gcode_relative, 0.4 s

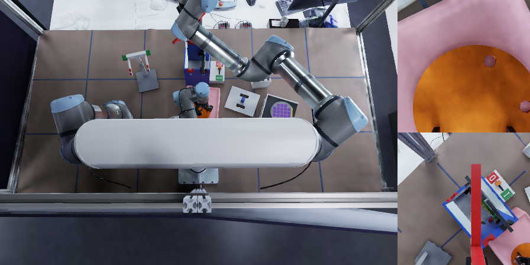R 648 33 535, -1 0 -100, -68 -73 1, 14. L 347 -31 112, 0 -1 -100, 52 86 -1, 74. Camera -141 -15 1607, 21 1 -98, -1 -100 -1

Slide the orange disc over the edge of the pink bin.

T1 G91 G1 X0.0 Y0.0 Z0.0 A0.0 B0.0 C0.0 S0.0
T2 G91 G1 X-9.5 Y1.6 Z-0.1 A0.1 B-0.3 C-3.2 S74.0
